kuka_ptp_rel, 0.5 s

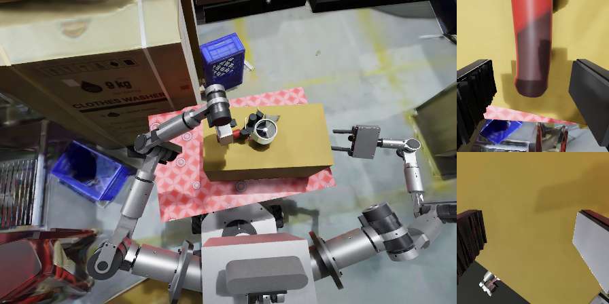R joints 92 -42 -78 -60 138 87 43, 399 -445 196, 23 94 -26, -77 1 -64, 72. L joints -16 90 -45 -57 -83 118 -5, 402 68 347, 0 -4 -100, -97 -24 1, 59. Camera 103 65 1116, 28 -2 -96, -7 -100 0

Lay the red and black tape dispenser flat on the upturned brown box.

R: GRIP(71.7)
L: PTP_REL {A1 -0.84, A2 -2.35, A3 -1.70, A4 -2.68, A5 -1.84, A6 2.82, A7 -1.57}
L: GRIP(59.0)
